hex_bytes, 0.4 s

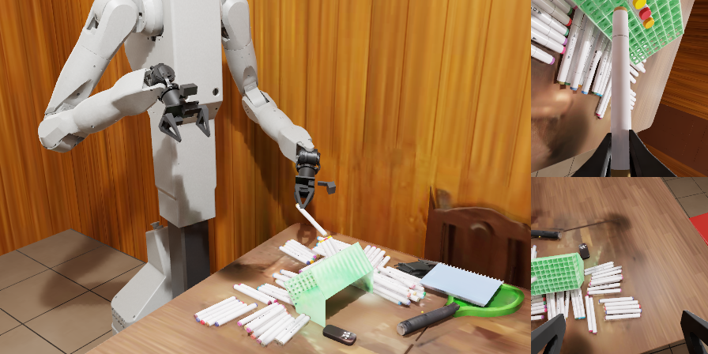R -199 398 1427, 49 63 -61, -79 2 -61, 89. L 122 708 1650, -15 58 -80, -5 -81 -58, 13. Base. Head 8 66. Camera 920, 0 34 94, 100 0 0

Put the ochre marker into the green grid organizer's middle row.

80080080080080080001F89494179A78F77C462FFF800800800800800
